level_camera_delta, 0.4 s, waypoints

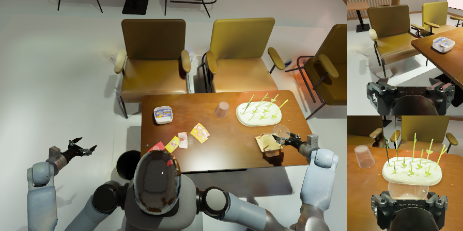R 661 1024 464, -14 67 73, 98 0 19, 91. L -466 1012 405, 35 57 74, 90 1 -43, 103. Camera 1778, 1 87 50, 100 -2 0

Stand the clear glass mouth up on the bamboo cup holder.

R500526501500500500481
